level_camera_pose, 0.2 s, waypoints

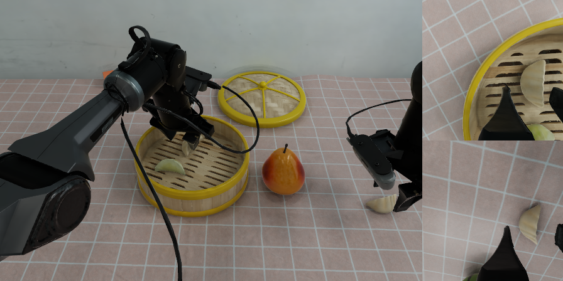R 303 476 385, 0 100 -3, -21 3 98, 53. L -57 471 521, 9 96 28, 87 7 -50, 49. Camera 532, 0 68 74, 100 1 0
R576619346500600497479503598053 L486618380509596528587507450049

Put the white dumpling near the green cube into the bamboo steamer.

R576629347500600498477502597054 L477607376507595529582510444049
